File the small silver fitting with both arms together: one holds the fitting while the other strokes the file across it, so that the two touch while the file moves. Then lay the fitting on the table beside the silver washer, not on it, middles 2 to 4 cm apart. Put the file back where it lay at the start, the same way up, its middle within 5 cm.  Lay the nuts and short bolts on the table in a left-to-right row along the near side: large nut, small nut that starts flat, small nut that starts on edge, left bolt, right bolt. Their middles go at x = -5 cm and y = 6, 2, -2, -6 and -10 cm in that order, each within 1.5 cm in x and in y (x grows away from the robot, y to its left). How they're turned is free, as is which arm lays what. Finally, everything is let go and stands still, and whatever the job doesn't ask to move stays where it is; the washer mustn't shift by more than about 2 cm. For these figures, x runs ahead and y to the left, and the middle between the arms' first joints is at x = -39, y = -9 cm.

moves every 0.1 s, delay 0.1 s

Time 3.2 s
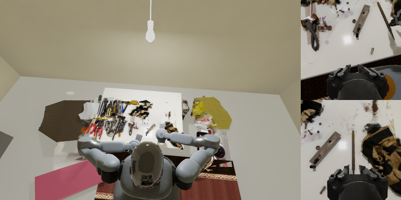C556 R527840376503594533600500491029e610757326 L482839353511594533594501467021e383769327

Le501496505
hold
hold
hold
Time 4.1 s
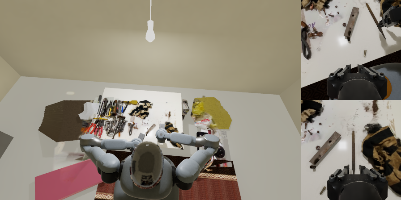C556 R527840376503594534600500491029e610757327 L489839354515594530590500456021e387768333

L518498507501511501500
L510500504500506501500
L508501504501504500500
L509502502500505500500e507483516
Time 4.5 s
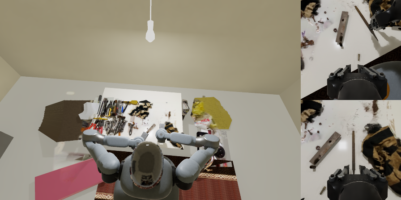C556 R527840376503594534600500491029e610757327 L494838356518594529584501446021e391763340

L509502502500505500500e508479519
L506501506501504500500
L506502502
L506501502501503500500e508489512
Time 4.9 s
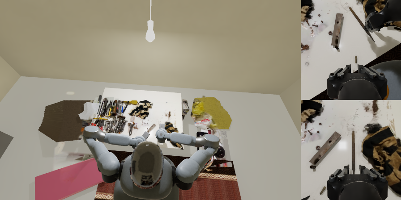C556 R527840376503594534600500491029e610757327 L497839357520594528581500441021e393758345

L506501502501503500500e508485514
L505501503501503501500
L504501501
L502501500
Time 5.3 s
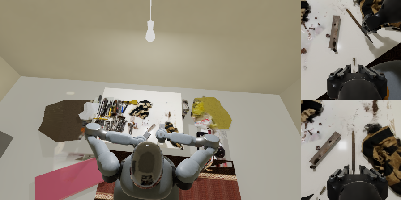C556 R527840376503594534600500491029e610757327 L499840357521594528579501439021e395755349

Le501494504
Le501494504
hold
hold
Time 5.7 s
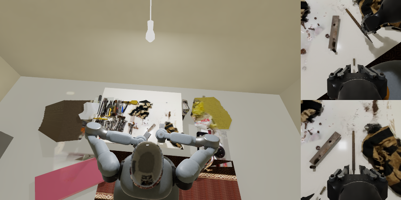C556 R527840376503594534600500491029e610757327 L499840357520594528579501438021e396753350

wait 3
R500501501 L501501501
R500503503 L502503502
R501504504 L502504502
R501505503e498487509 L501505501500499500500e505494506
R501504502e498484511 L501504500e505492506
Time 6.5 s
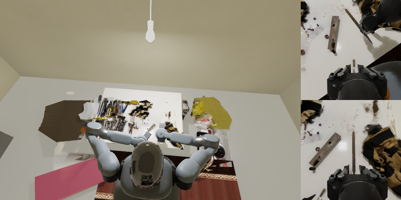C556 R527841377503594534600500491029e610756327 L500841358521594528579501439021e397753350

R502503504 L500503502
R501504504 L501504502500499500500
R500505503 L501505503
R501504503e497490508 L501505502500499500500
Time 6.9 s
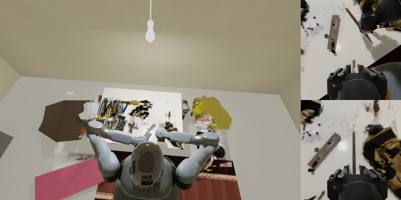C556 R527842379503594534600500491029e609753330 L501842359520594528580501440021e398752352

R501504502e497487509 L501504501
R502503502 L501504500e504498504
R501505500 L500505500e504497503
R500505499 L499505501
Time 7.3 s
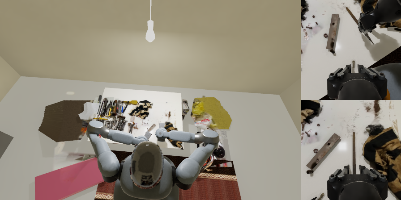C556 R527844380503594534600500491029e608750332 L501844359520594528580500440021e399752352

R500506499e497494505 L499505500
R500507498e497493506 L500505500
R502505500 L500506499
R500500500 L500500500
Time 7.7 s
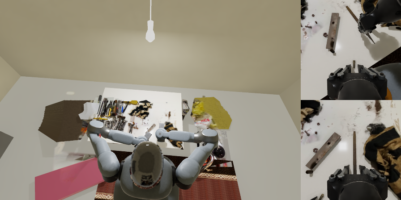C556 R526845380503594534600500491029e608748333 L501846359520594528580501440021e399752353

R500500500 L500500500
L500499500
hold
L499501501
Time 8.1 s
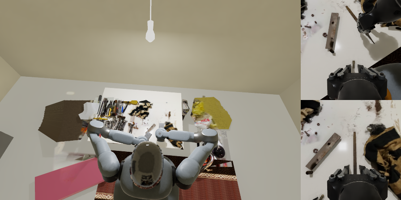C556 R526845380503594534600500491029e607748334 L502846359520594528580500440021e400752353

L498502501
L498504500
L498505499
L500500500
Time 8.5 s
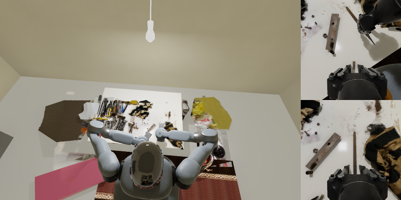C556 R526845380503594534600500491029e607748334 L502846360521593529580501440021e400752353

L500500500500500500500
L500499500
hold
hold
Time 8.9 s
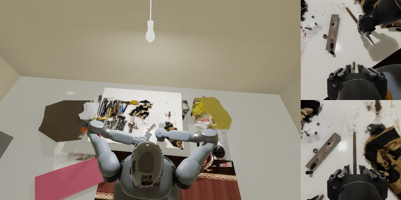C556 R526845380503594534600500491029e607748334 L502846360521593529580501440021e400752353

hold
R501501498 L497500497
R502502497 L495500495499499501500
R502502497500500500472 L496501496499499501479
R501502498500500500472 L500500498499500500479
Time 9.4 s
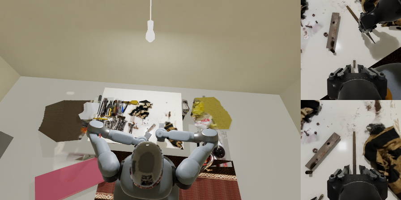C556 R527845380503594534600500491023e608748334 L501846359520594528580501441017e399752352

R500502498500500500482 L501500499500500500488
R499501499501500500492
R499501499501500500492
R499501499500499500492
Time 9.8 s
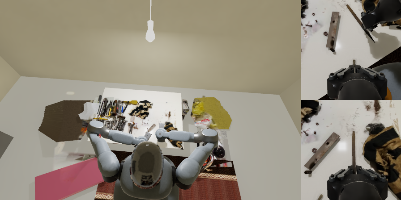C556 R527846380503594534600500491009e608748333 L501846359520594528581501441005e399752353

R499486499 L500485500
R500471499 L500470500
R498474504 L502475503
R498488505e501490502 L502490503
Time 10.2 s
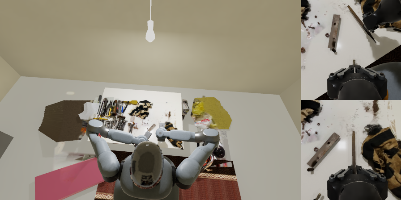C556 R527840379504594533600499491009e609746333 L501840358520594528581501441005e399750353

R499498501e500494502
R499498501
R499499501
hold
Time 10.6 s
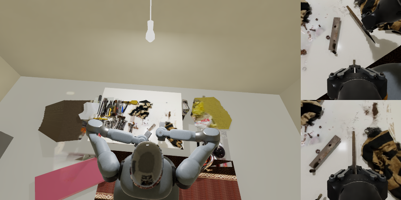C556 R527839379503594534600500492009e609743334 L501838358520594528581501441005e397749352

hold
R499499501
R499499501
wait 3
R495488496500497500492 L499496508502506497496
R490476491500493500492 L498492516505512493496
R485471488500490501492 L495493519507513492496
R484472487501490501492 L495495516506513492496
R484480486501487500492e499479505 L495496518505512493496
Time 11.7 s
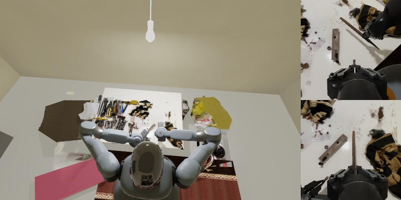C556 R523831375499594534600500502009e609740334 L501835365534589531569498428005e388744346

R483486484500484500492e499478506 L493495523506512493496e478478483
R486493485500484499492 L493497524506511493496e482478486
R488497487500486500492 L492499523505509495496
R490500489500489500492 L493501519504507496496
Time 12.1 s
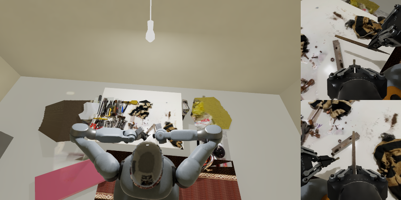C556 R516826370492594533597500523009e609734336 L500832373549581531555498416005e379737339

R496500494500494499492 L495501512502503498496
R496501494500495499492 L496502509501503498496
R494501494500494500492e498492503 L499500509502504497496
R494502493499494500492e498492503 L496502511502503498496
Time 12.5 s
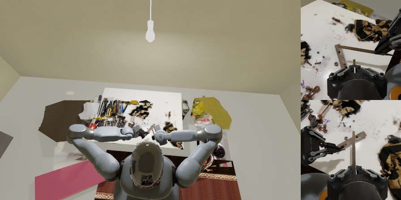C556 R514826367489594533595500532009e609733336 L499832377555578530549499413005e377735337

R497501496500495499492 L497502508501503499496e500493501
R497500497500496500492 L497501507501503499496e500493501
R496501496500496500492 L498501507502503499496
R497501496500496500492 L498501506501502498496
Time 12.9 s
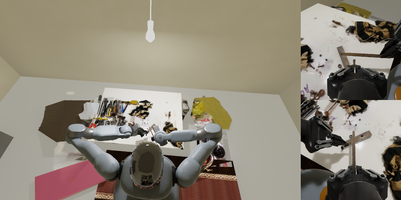C556 R512826365487594531592500539009e608731337 L499831380558576529544500410005e376733336

R496501495500496500492 L498502507501502498496
R498501497 L497502505
L498502502
hold
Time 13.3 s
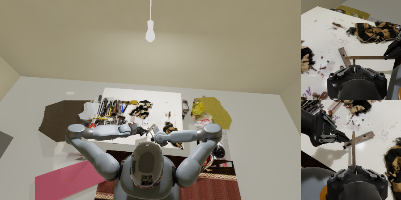C556 R511827364486594531591500542009e608731337 L498832382560574529542501409005e376733336

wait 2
R499502499
R498505498
R499504499
R500504499
R501504500
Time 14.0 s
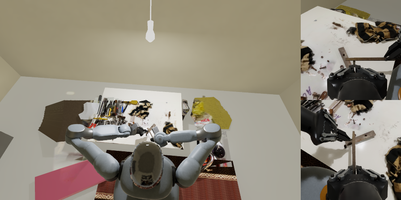C556 R510828363485594531590500543009e607732338 L498832382560574529542501409005e376733336

R500505500
R501505501
R500504501
R501504500
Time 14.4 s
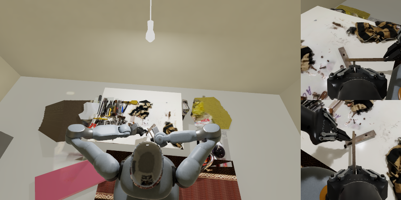C556 R510829363485594531590500543009e607733338 L498832382560574529542501409005e376733336

R500500500
R500500500
hold
hold
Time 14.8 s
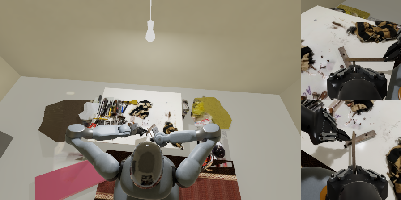C556 R510829363485594531590500543009e607733338 L498832382560574529542500409005e376733336

R499500505
R498500510498501499492
R494499518497500499492
R491499525
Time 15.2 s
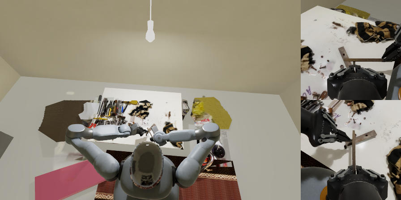C556 R509829365486595529590500543010e605732339 L498832382560574529542500409005e376733336

R492498524500501499492
R494499518
R499499506499500499492
R504499495
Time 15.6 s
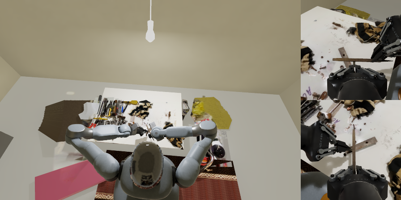C556 R506829372487595528591500543009e602732343 L498832382560574529542501409005e376733336

R508499485498500499492
R511499479
R509499482
R508500485499500499492
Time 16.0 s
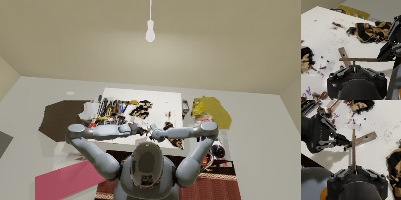C556 R509829366488596525590500543009e603731341 L498832382561574529542501409005e376733336

R502500497
R497500507498501500492
R493499518
R491498525499500499492e486492512
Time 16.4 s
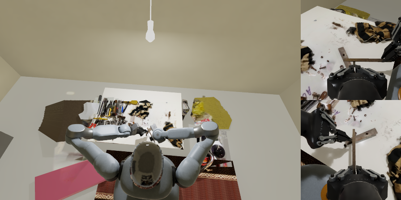C556 R509829365489597523591500543009e603731341 L498832382560574529542500409005e376733336

R492498522e486490512
R495498519500501499492
R501500504
R504500495499500499492
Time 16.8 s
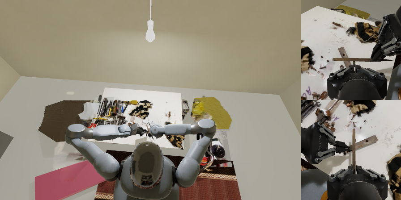C556 R506829372490597522591500542010e599728345 L498832382560574529542500409005e376733336

R508500485
R511499480498500499492
R510499481e507493495
R507499485e504492497
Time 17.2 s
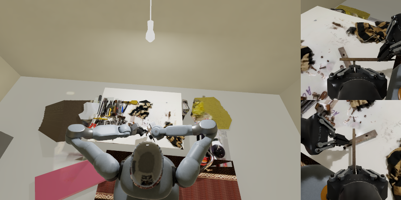C556 R509829366491598520591500542009e601728344 L498832382560574529542500409005e376733336

R502500497499500499492
R498500508
R493499518499500499492
R492499520
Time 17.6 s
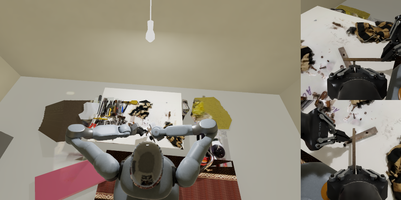C556 R509829366492598518590500543010e600726344 L498832382560574529542501409005e376733336

R493498517499501500491
R495499514
R495499514
R497499510e492491505
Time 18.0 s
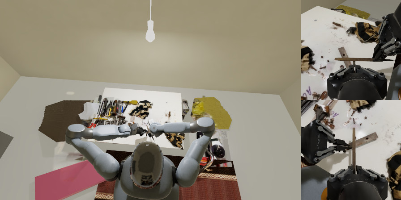C556 R507829371492598516591500542010e597725347 L498832382560574529542501409005e376733336

R501491504e497486501
R506483503
R504486502
R501493503
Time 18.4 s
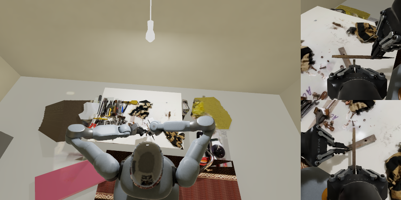C556 R507826373492598516591500542009e596721347 L498832382560574529542501409005e376733336

R500498501
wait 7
R511504503499508499492 L486501497497497505496
R522507507498516499492 L473502494494493509496
R528510510498519500492 L468500495494491510496
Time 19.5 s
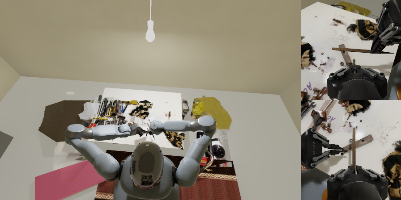C556 R509825374494598516594500535009e597721346 L494833381556578528545499411005e375732335

R529512508497520500492 L468501494494492510496
R528513507497520499492 L468501494494492511496
R527513507498519499492e512521490 L468501495495492511496
R523518505498517499492e511526490 L470503495494492511496
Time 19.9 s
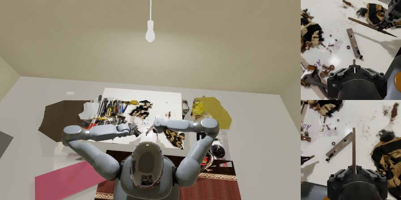C556 R520829378499599515600500508009e602723343 L481834378540588526556499417005e373729332

R516521504498515501492 L472507495493491511496e506485509
R509515502499509500492 L484505499497494507496e508482511
R506515501499504500492 L489510501500498503496
R503518500 L492515499
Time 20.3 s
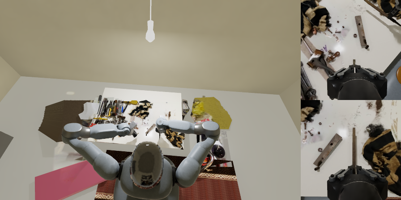C556 R526835380501599513600500491009e605730340 L472836376527594523564501423005e375725334

R503519499e501518497 L492516498e505493507
R502516498e501518497 L493514499e507489509
R501513498 L493511500
R501511499 L495509500
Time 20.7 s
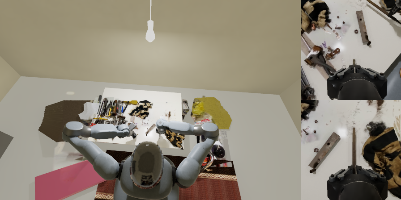C556 R527840380501599513600500491009e605735340 L470841376527594523564500423005e376722336

R501509500 L498508501e508492509
R501509499 L499508500e510489512
R500509499 L496507501
R500509498e500510498 L496507500
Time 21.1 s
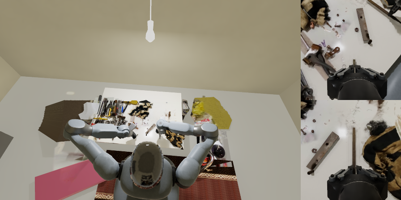C556 R527843380501599513600500491009e605737339 L470843376527594523564500423005e379720339

R500508498e500511498 L498507501
R500506498500500500516 L498505500499500501514e507494508
R500503500500500500516 L498503500499500501513e506493506
R500502499500500500513 L498501502500500501511
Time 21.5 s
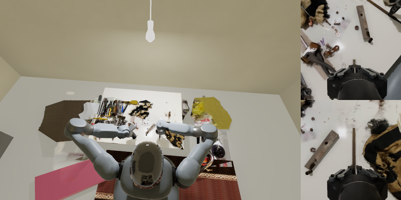C556 R527845380501599513600500491016e605739339 L470845375526594522564500423010e380719340

L498502501
R500502499 L498501501
L498501501
L498501501
L498501501
L498501501
L498501501
hold
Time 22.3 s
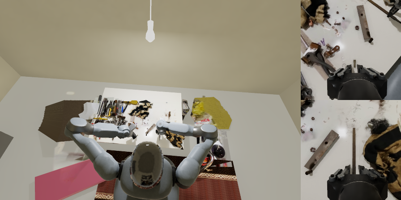C556 R527845380501599513600500491024e605739339 L470845376526594522564500423017e381718341

R501490500 L501485502
R502479500 L503468504
R501471502 L508471506501508499506
R500470502 L510485506501516499506
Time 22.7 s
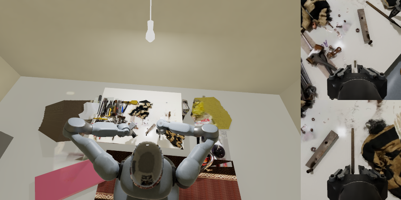C556 R528841379502599512600499491024e606737338 L470839376526594521562500422018e380715340

R502470501 L508496506500518500505e516476512
R504471500 L507498509500518500500e523473516
R508474499502498500500 L506499511501518501500
R510476498502497501500 L506500511501518501500
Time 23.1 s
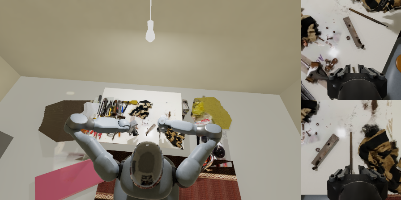C556 R530831379501599512600500491024e609732336 L475836378532594514540500408023e386707343

R511481497504494501500 L509500510500518500500
R510484497506491501500 L509500511500518500500e525485516
R510488494507489502500 L509500511500518501500e526486516
R513490493507489502500 L507500511501518501500
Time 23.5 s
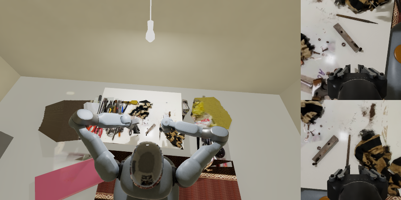C556 R534824378498598519600502501024e616729329 L479836382534594504513500401023e394703349

R515492491506490501500 L509500511501518500500
R515492491506490501500 L509501510500518500500
R516493491506490501500 L509501510500518500500
R517494491506490501500 L509501510500519501500
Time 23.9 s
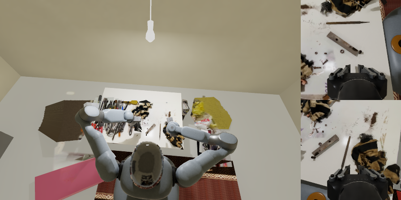C556 R540820376493596528599503517024e624728316 L483836385534594496486501401023e403700355

R517494491506490502500 L509501509500519501500
R517494490505490502500e516491459 L510501510500518500500e516509511
R517495489505490501500e513491459 L510501510500518500500e514511510
R518494491506490501500 L512500510500518500500
